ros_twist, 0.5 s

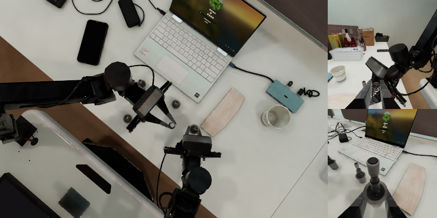R 377 -164 101, 79 51 -35, 54 -84 -2, 26. L 340 -100 225, -2 -100 0, -100 2 0, 13. Camera 294 -110 889, 10 7 -99, 62 -78 0

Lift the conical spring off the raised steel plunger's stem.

right_twist: {linear: {x: 0.128, y: -0.041, z: -0.037}, angular: {x: -0.01, y: 0.00, z: -0.15}}
right_gripper: {position: 0.000}
left_twist: {linear: {x: 0.076, y: -0.012, z: -0.012}, angular: {x: 0.00, y: 0.01, z: 0.27}}
left_gripper: {position: 0.007}
